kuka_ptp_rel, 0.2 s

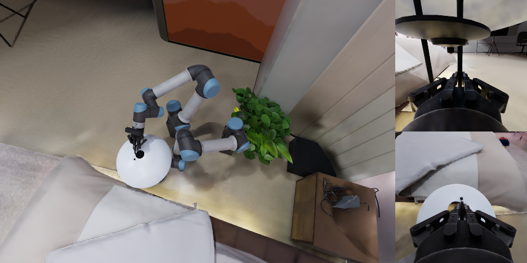R joints -227 -122 135 -136 -59 -39, 436 -334 393, 70 1 -72, 2 -100 1, 10. L joints -236 -20 97 -253 -117 3, 418 -325 83, 13 -99 -7, -99 -13 -2, 13. Camera 734 191 1629, -39 -13 -91, -31 95 0

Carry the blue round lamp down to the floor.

R: PTP_REL {A1 -0.77, A2 -1.23, A3 -1.07, A4 2.78, A5 0.40, A6 -0.58}
R: GRIP(49.5)
L: PTP_REL {A1 0.62, A2 -0.72, A3 2.12, A4 -0.27, A5 -0.58, A6 0.40}
L: GRIP(52.4)
